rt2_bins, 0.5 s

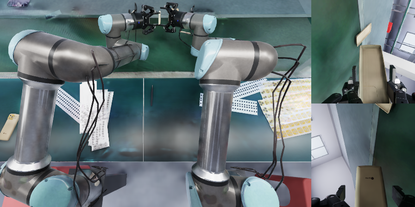R 891 -23 135, 58 74 -32, -50 1 -87, 83. L 843 -3 157, 52 -79 -32, 50 -2 87, 52. Camera 76 0 769, 39 1 -92, 1 -100 -1

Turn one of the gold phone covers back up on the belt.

0 129 132 128 128 128 128 27 128 128 128 128 128 128 220
